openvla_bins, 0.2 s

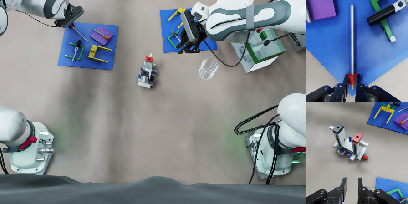R 118 -229 1093, -52 38 76, -26 -92 28, 24. L -418 -391 1293, -4 27 96, -69 69 -22, 16. Camera 1146, 1 -29 -96

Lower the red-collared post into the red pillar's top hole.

128 128 128 128 128 128 70 129 122 107 127 128 125 1
